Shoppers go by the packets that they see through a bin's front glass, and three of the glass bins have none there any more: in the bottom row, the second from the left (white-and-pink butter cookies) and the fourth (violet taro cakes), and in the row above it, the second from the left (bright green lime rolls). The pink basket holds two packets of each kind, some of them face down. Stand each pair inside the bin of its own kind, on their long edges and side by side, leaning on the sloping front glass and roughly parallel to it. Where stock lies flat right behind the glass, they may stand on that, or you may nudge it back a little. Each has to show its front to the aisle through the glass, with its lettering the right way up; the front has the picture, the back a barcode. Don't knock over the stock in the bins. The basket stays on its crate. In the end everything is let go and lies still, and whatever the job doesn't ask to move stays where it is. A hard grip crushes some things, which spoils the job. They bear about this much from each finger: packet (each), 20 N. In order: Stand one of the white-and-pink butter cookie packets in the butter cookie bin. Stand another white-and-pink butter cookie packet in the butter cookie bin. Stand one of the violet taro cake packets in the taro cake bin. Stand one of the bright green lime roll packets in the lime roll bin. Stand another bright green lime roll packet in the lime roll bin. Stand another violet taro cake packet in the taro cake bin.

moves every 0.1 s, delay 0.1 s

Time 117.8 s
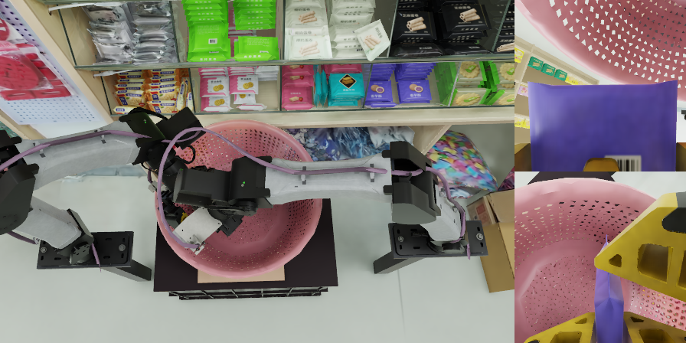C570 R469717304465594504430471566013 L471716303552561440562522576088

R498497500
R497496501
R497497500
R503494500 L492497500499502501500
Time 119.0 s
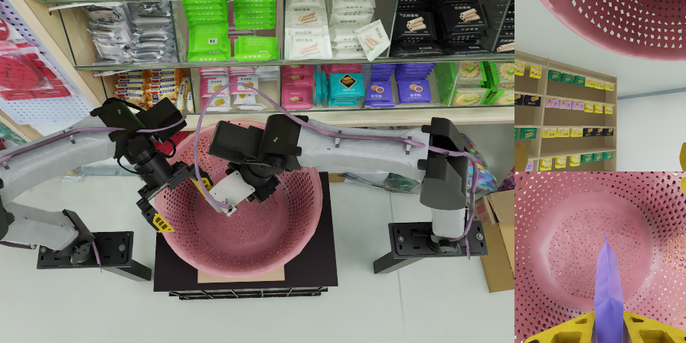C570 R493712321473596495435485574013 L462703299551561440579494561088

R576495530491505501500 L486489473509517489500
R577495530495507503500 L491497486505510495500
R577495530500508505500 L494501493503505499500
R578495528507509505500 L496502497502503500500
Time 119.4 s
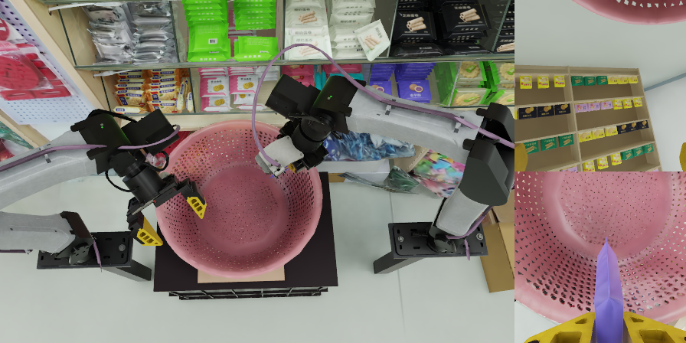C570 R519713335473596493446491584013 L460699292549561438585482550088

R577495527513509504500 L496502497
R576496527518510503500 L497502498
R577498529523511500500 L497502498
R578500531525514498500 L497502498
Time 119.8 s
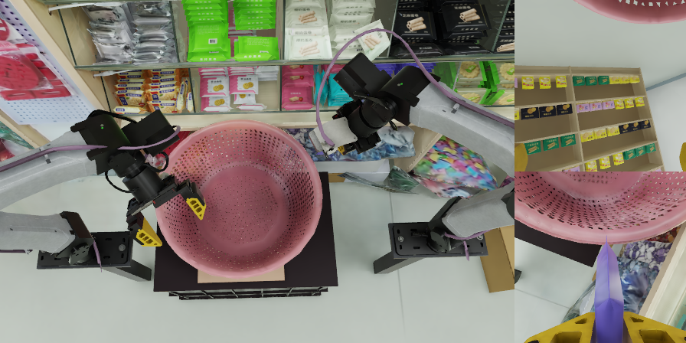C570 R545712345470595510461479590013 L460700292549561438585482549088

R579501532526516496500 L498501499
R581501532527520493500 L498501500
R582501529528522491500
R578500526527522490500
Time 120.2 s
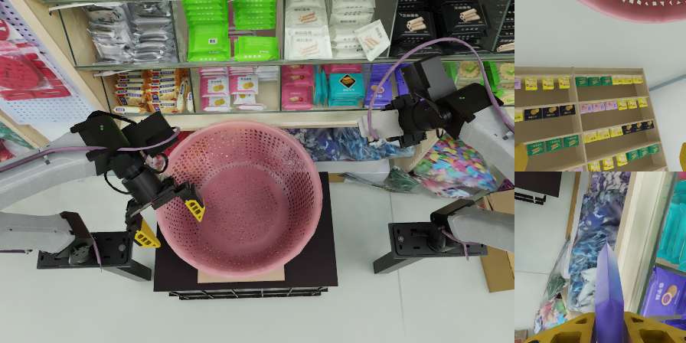C570 R572713354481590538483459589013 L459700292548562438586481547088

R574498525526523490500
R557499527520518491500
R542500529515513493500
R523502527509506495500
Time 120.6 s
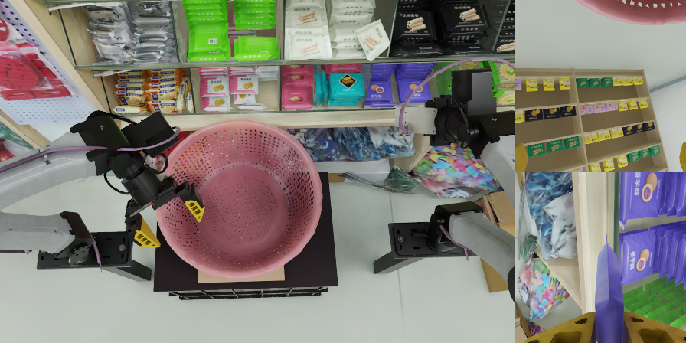C570 R593713361499583556501444583013 L459700292547562438586482547088

R511505522505502497500
R504503514504500497500
R502499509504499498500
R502496506505499498500
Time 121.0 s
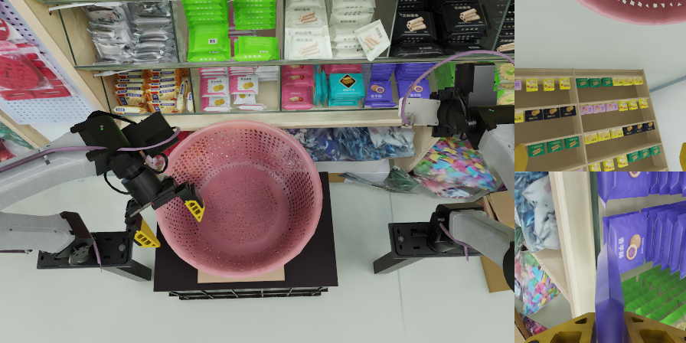C570 R595716365502583556501444583013 L459700292547562438586482547088

R502496504505499498500
R502496503504500499500
R502497503504500499500
R502498502503500499500
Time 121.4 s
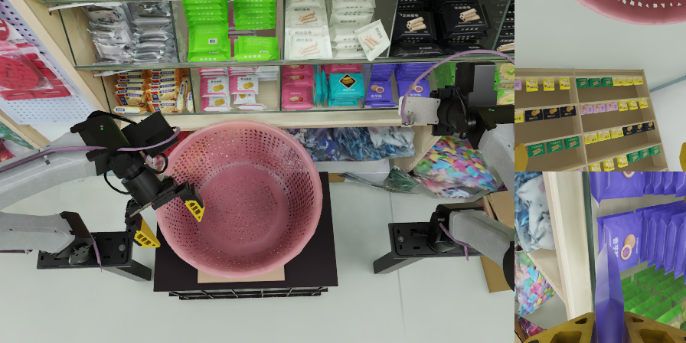C570 R595715366502581558501442581013 L459700292547562438586482547088

hold
hold
hold
hold
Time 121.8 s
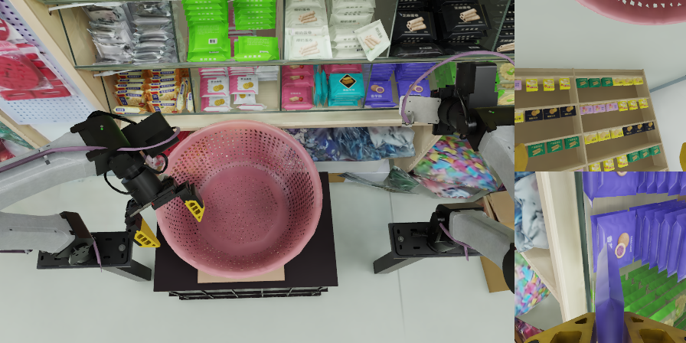C570 R596714366502580560500440580013 L459700292547562438586482547088

hold
hold
R500501502501500500500
R500501506
R500505510503500500500
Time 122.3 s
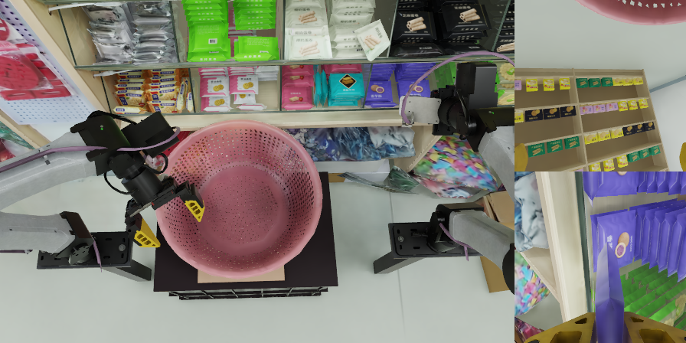C570 R596715367502580560500440580013 L459700292547562438586482547088

R500509514503500500500
R500518516
R500523517
R500524515500500500500
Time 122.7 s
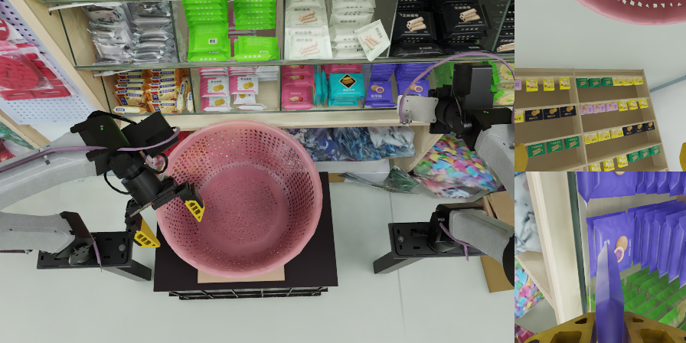C570 R596718370503579561500439579013 L459700292547562438586482547088

R500523513
R500516510500500500500
R500511508
R500505506
